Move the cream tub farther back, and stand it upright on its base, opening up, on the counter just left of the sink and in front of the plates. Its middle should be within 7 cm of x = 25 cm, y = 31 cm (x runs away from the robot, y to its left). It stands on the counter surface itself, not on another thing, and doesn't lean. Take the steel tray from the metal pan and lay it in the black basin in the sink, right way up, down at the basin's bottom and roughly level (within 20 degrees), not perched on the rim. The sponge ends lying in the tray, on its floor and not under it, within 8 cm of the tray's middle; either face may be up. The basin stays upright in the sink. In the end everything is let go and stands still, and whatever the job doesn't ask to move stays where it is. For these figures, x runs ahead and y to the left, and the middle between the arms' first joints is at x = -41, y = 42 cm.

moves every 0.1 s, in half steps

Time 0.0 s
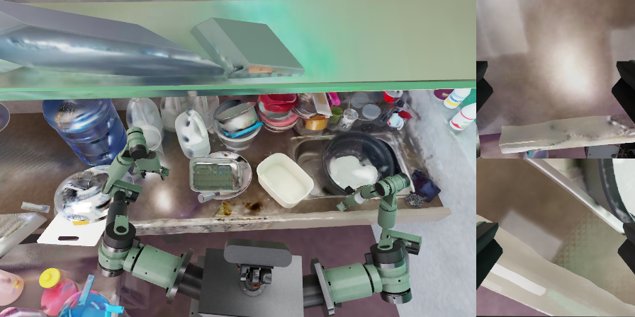C558 R632812385500596528580484557077e660796336 L410795403498600499600502492077e373772380

R474490522502498506500e487496517
R406458578508496523500e455484564 L500504496
R333420626513492541500e418464607 L500504496
R296388635514486545500e399444622
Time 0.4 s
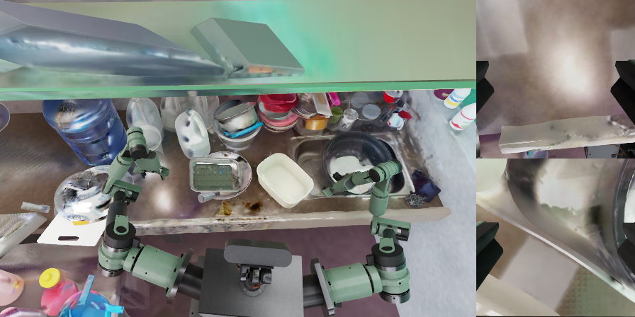C558 R614805399484594531581495558077e652793346 L410795403498600499600502492077e373772380

R308380610511486539500e406434610
R371410566506490526500e437450571
R450458526503494510500e474476528
R491488507
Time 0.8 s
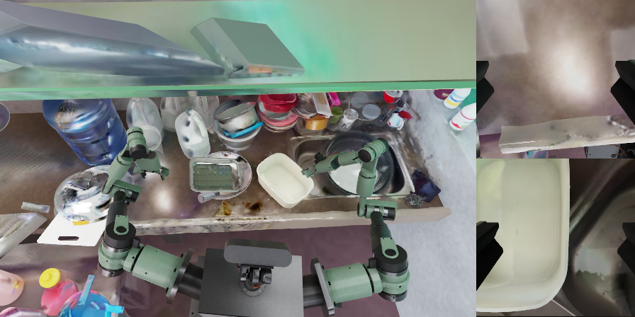C558 R586787415463587534576507564077e638783362 L410795403498600499600502492077e373772380

R498496502
R498494504
R498496504
R498496504
hold
R494508504500500500468
R491520509500502500468
R491524511500502500477
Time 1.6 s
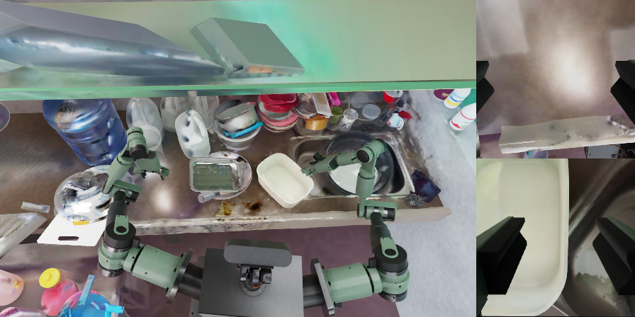C558 R585789416464587534577507564044e638784361 L410795403498600499600502492077e373772380

R491524511
R491524509500500500506
R491524509
R491524511
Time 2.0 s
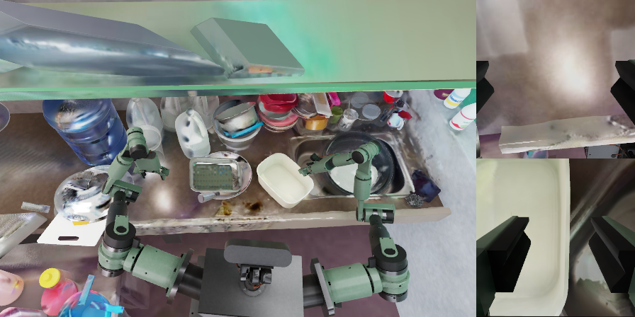C558 R583795419464587534577507564044e638787359 L410795403498600499600502492077e373772380

R491522511
R491522509
R491522509
R489524511
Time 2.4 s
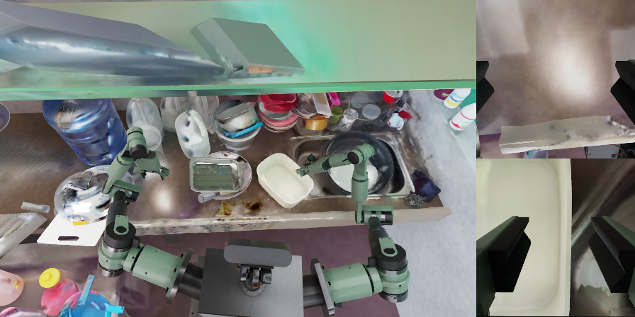C558 R581799421464587534577507564044e637790357 L410795403498600499600502492077e373772380

R489524511502502500500
R491524509
R491524509
R491522509
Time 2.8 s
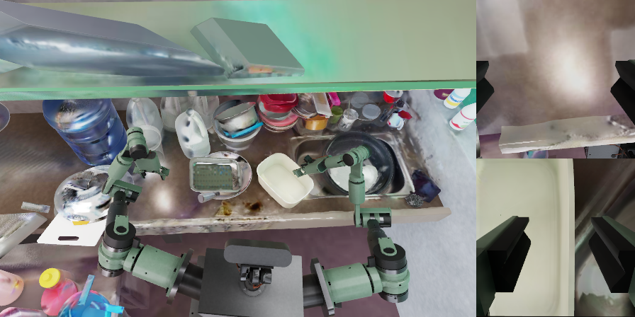C558 R579804423464586535577506563044e636792355 L410795403498600499600502492077e373772380

R491522509
R494514506
R498504502500500500460
R500500500500500500460
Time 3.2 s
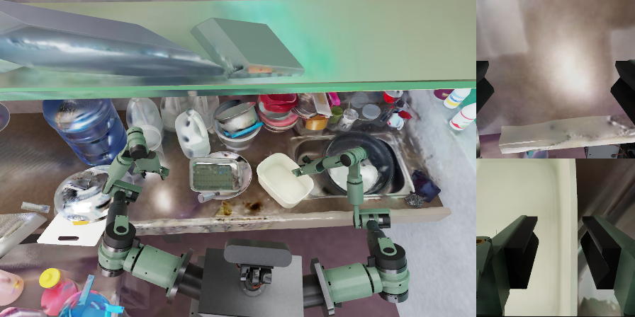C558 R578807424464586535577507563032e636793354 L410795403498600499600502492077e373772380

R500500500500500500469
R500500502500500500489
hold
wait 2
R504490504
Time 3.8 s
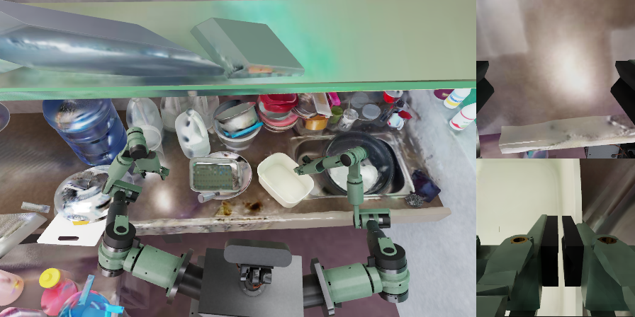C558 R577807424464586535577507563003e636793354 L410795403498600499600502492077e373772380

R509478509
R509474511
R509476511
R507476511
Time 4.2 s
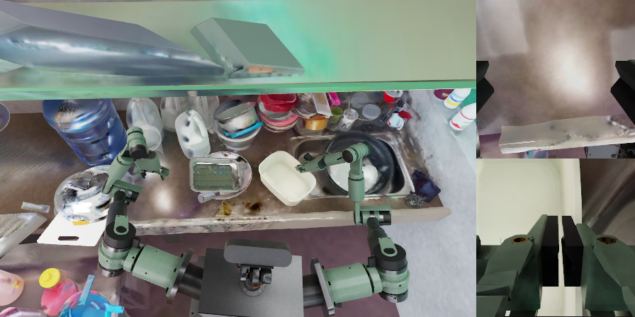C558 R579803425464587534577506564003e636790357 L410795403498600499600502492077e373772380

R507474511
R509474511
R507482507
R500492502
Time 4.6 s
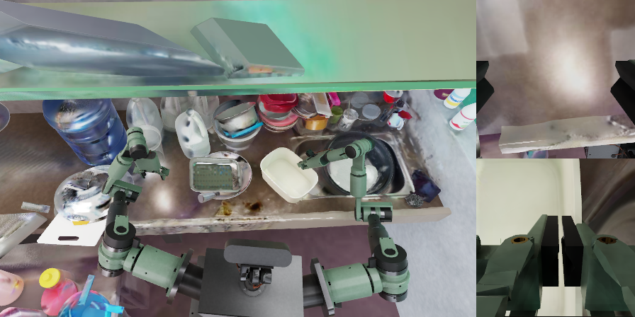C558 R581799427464587534577506564003e636787360 L410795403498600499600502492077e373772380

hold
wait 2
R498500504498506502498e498498502
R495506516496518500498e491496507
R492510531494530498498e481492514
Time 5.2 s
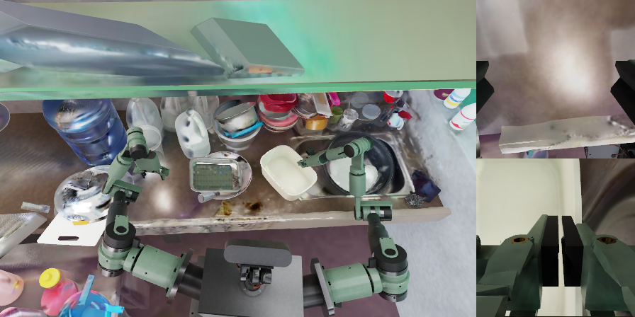C558 R581800430468588536583508555003e635786361 L410795403498600499600502492077e373772380

R489512541494540498498e473488518
R488510549498548498498e469486518
R490508551500550498498e467484519
R492504549504548498498e467484519
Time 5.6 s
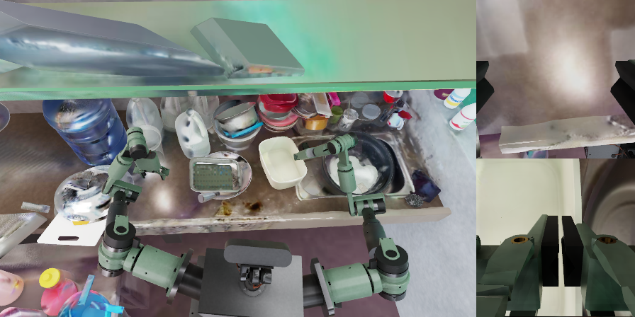C558 R579802440484589543598508521003e629783365 L410795403498600499600502492077e373772380

R493498543506542498498e471484516
R495496535506532500498e477486514
R498494522504520500498e487492507
R501498508502508500498e494498502
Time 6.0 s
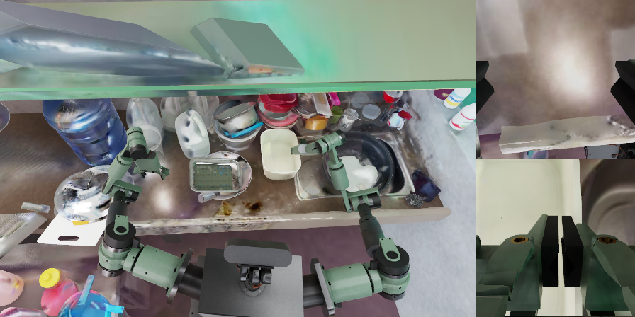C558 R578802446494587549600506500003e624781367 L410795403498600499600502492077e373772380

R500498500
hold
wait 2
R500512502
R500524502
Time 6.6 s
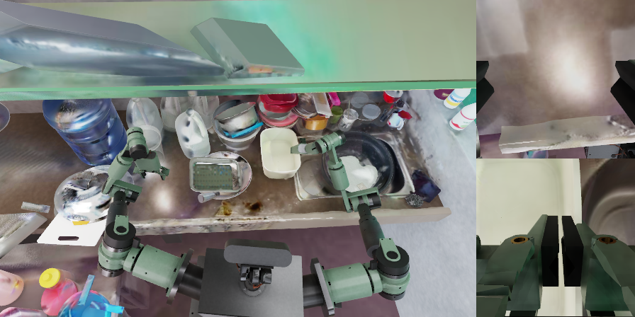C558 R578802447494587550600507500003e624781367 L410795403498600499600502492077e373772380

R500528500
R500528500
R500524500
R500512500500500500538e489514489
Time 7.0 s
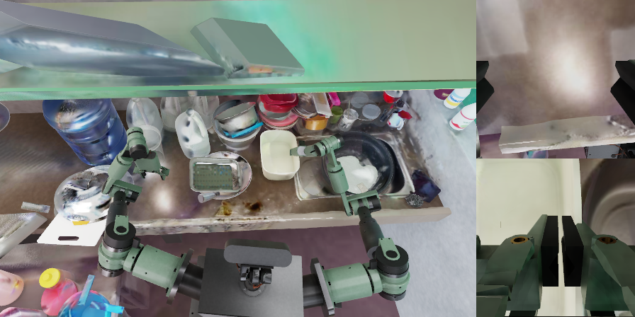C558 R578807447494586550600507500006e625784365 L410795403498600499600502492077e373772380

R500504500500498500538e487508493
R498504498500500500530
R500500498500500500511
hold
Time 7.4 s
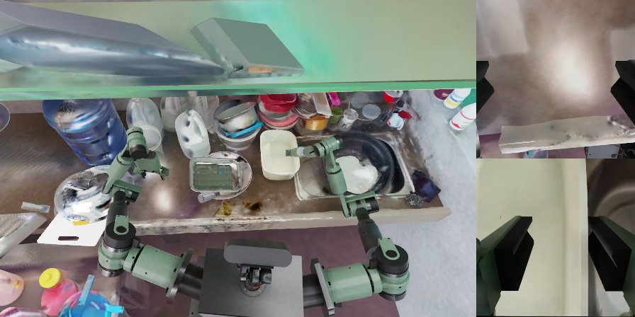C558 R577807447494586550600507501039e623785364 L410795403498600499600502492077e373772380

hold
hold
R500488498500500500527
R502478494500500500527
R501474492500500500518
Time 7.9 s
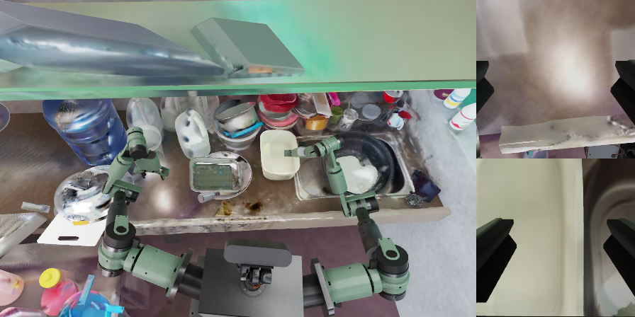C558 R578807446494587549600507500062e623785364 L410795403498600499600502492077e373772380

R500472494
R500472494
R502472494e482492505
R502472494e480494506
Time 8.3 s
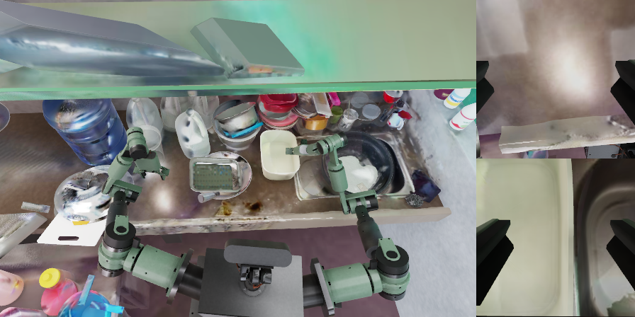C558 R579800444494587549600507500066e622783366 L410795403498600499600502492077e373772380

R499474492
R500484496
R500496500
hold
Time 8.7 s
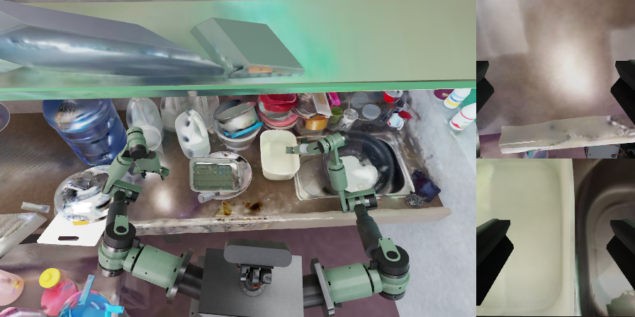C558 R578797444494587549600507500066e620781367 L410795403498600499600502492077e373772380

hold
R504502502e502500500
R520510504498498496500e508502497
R543520507494496494500e514504495
R563528509492496495500e521508492
R581538510489496493500e529510488
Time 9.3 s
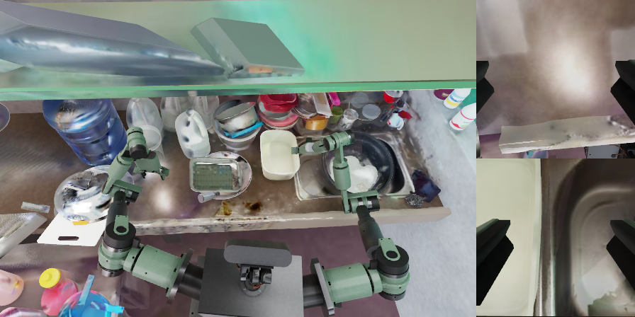C558 R588801445495589545600503504066e624782366 L410795403498600499600502492077e373772380

R597546508487494491500e537512485
R611552503487492491500e541512483
R620556496485490491500e545514480
R628562490483488491500e546512478
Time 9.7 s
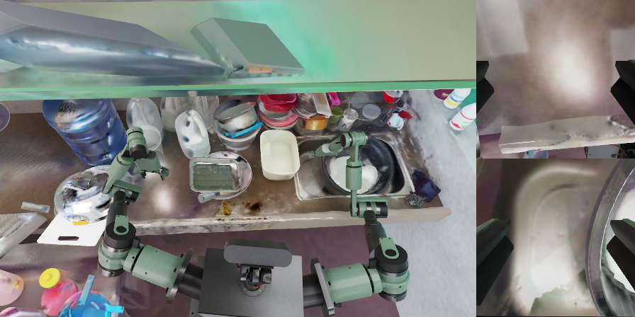C558 R612812446499594535599497513066e633785362 L410795403498600499600502492077e373772380

R633564483483488493500e550512476
R634564473482488495500e552510476
R634562465482486495500e550508474
R629560460484484495500e550508472
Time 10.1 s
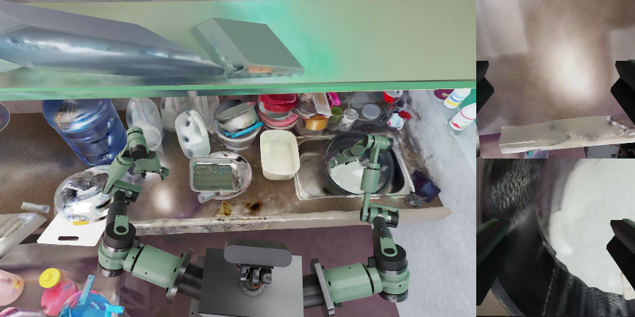C558 R638824441499597524597495524066e642786358 L410795403498600499600502492077e373772380

R621558452486484497500e548508470
R612552449486486499500e546506472
R600546450488486501500e542502475
R589538453490488501500e536500477
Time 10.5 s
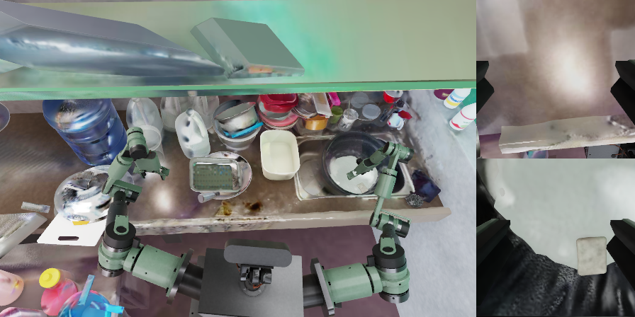C558 R664837429498599513592497538066e652788352 L410795403498600499600502492077e373772380

R573532458490490501500e531498482
R557524465492490503500e527498486
R542516473496492502500e519500486
R525508484e509502491
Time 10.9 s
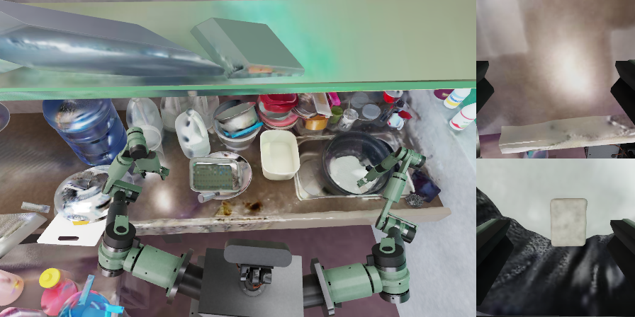C558 R675841423496600508590500544066e657787349 L410795403498600499600502492077e373772380

R509504493e504500498
hold
hold
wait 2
R500512502
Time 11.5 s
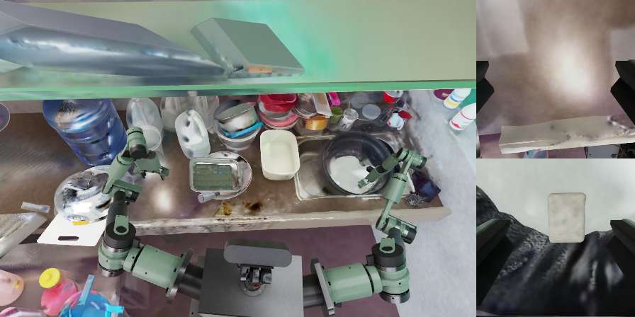C558 R676842422496600508590500544066e658788348 L410795403498600499600502492077e373772380

R500524504
R500526504
R502526504
R502528504498498500500
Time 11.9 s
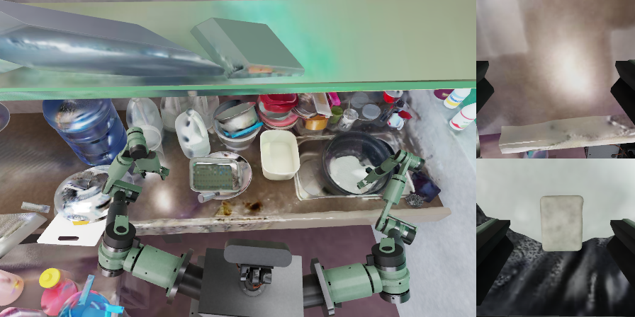C558 R677848423496600508590500544066e657788348 L410795403498600499600502492077e373772380

R500524504
R500520504
R502522504
R502522502
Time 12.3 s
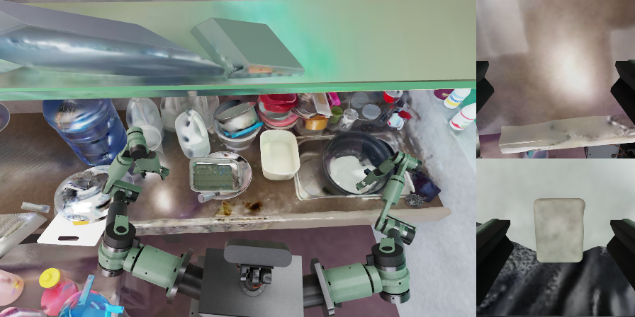C558 R677852424496600507589501545066e657789348 L410795403498600499600502492077e373772380

R500518502
R500516502500498500500
R502516502
R500514502
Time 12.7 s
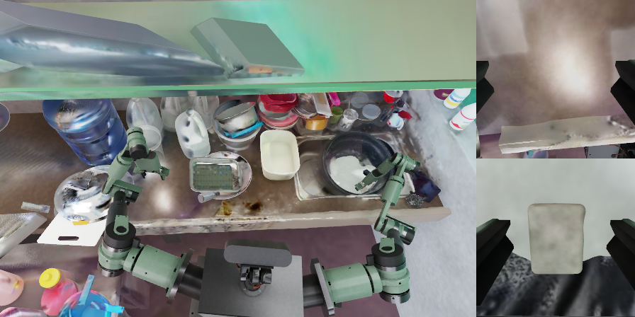C558 R677856425496600507589500545066e657789347 L410795403498600499600502492077e373772380

R500512502
R500512502
R500508502
R500502500500500500462
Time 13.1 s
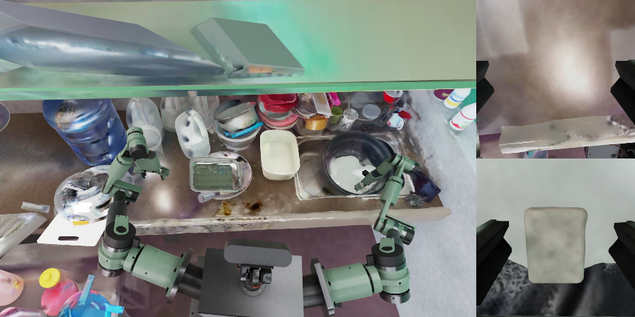C558 R677858425496600507589501545061e656789348 L410795403498600499600502492077e373772380

R500500500500500500462
R500500500500500500473
R500500500500498500493
hold
